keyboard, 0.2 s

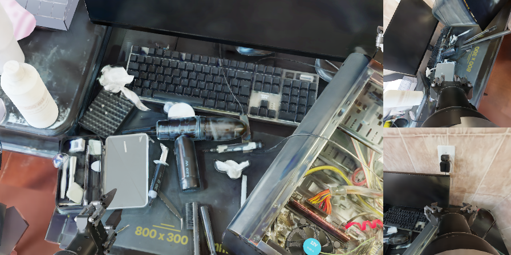R 375 685 490, 4 61 79, 100 -1 -5, 102. L -149 932 252, 32 53 79, 26 75 -61, 39. Camera 975, 0 91 40, 100 0 0

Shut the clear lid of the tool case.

L> a3 r8 s1 k4 q7 l9 x1
